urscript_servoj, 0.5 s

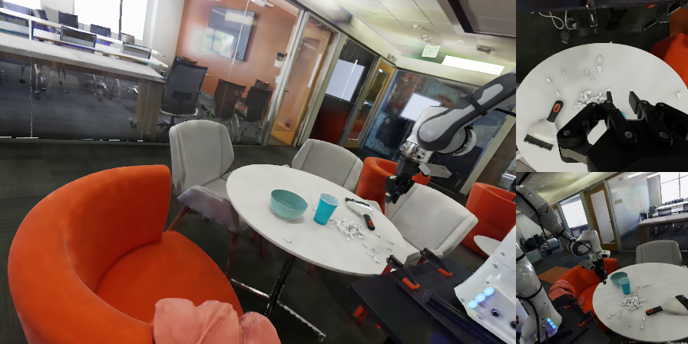R joints -5 -6 -5 -158 -2 151 -6, 379 -65 252, -4 -1 -100, 7 100 -1, 34. Camera -75 892 558, 75 -56 -37, -48 -83 30
servoj([-0.0861, -0.1060, -0.0869, -2.7532, -0.0317, 2.6318, -0.0967])
rq_move(155)

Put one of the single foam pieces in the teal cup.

servoj([-0.3147, 0.4493, -0.0127, -2.6199, 0.1239, 3.0761, -0.4692])
rq_move(157)
